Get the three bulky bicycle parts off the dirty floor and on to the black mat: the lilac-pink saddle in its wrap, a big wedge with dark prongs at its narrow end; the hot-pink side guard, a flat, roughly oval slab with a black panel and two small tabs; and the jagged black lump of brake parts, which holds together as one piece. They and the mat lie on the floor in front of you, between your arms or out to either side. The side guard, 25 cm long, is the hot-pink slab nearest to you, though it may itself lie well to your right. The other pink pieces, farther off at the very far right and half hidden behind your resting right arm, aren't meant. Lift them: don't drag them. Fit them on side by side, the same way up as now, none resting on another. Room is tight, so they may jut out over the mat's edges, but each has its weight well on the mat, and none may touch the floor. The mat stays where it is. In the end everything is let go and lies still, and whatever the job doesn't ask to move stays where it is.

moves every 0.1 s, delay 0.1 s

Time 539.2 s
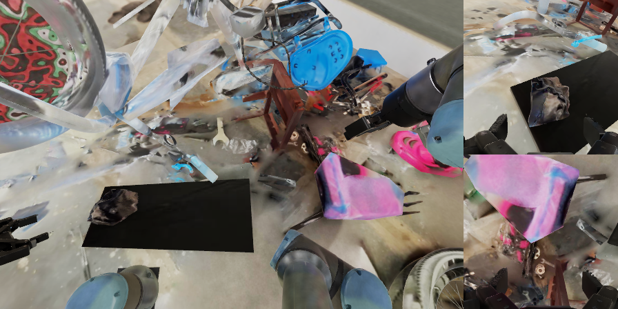C562 R579616320498599512411504455087 L362656273554564555581478446087

R476574465463449487500
R479569462462445486500
R482561462461441484500
R487551465460440484500
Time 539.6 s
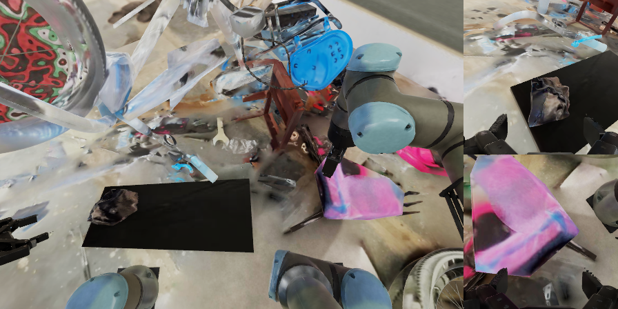C562 R571642307523593471458482411087 L362656273554564555581478446087

R491541471460439483500
R493532478460441483500
R492525487462443483500
R490519494464448483500
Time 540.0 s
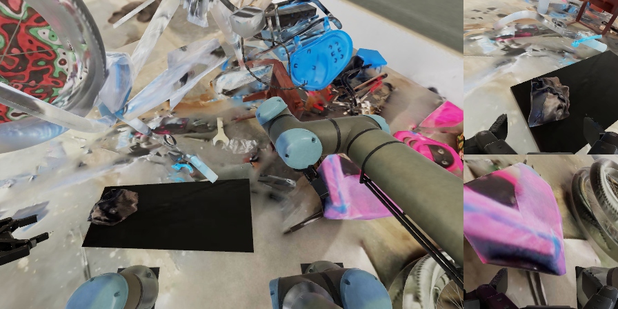C562 R568655298568564465518439423087 L362656273554564555581478446087

R488515500468453483500
R487511503472459484500
R486509504477466486500
R488507504483475489500
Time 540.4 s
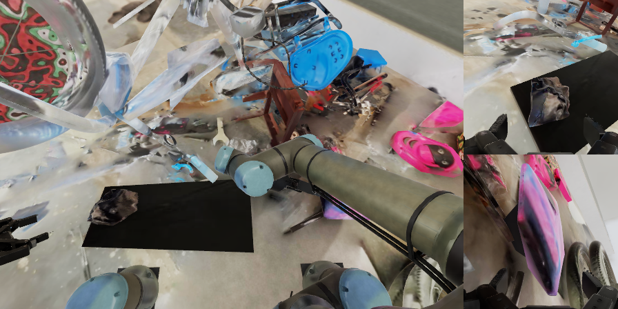C562 R564659298590541488534414462087 L362656273554564555581478446087

R492505503489485493500
R497502501495494497500
hold
hold
